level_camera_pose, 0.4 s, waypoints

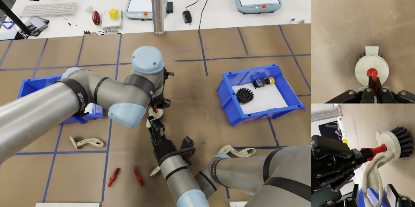R -52 568 174, -40 34 85, -11 90 -42, 45. L -36 595 247, 0 100 0, 97 0 -25, 5. Camera 687, -5 91 41, 100 6 0
R487642293460534585489590458045 L491649312500600500597500475005

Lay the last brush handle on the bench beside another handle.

R486643297460535585488590458005 L491649312500600500597500475000
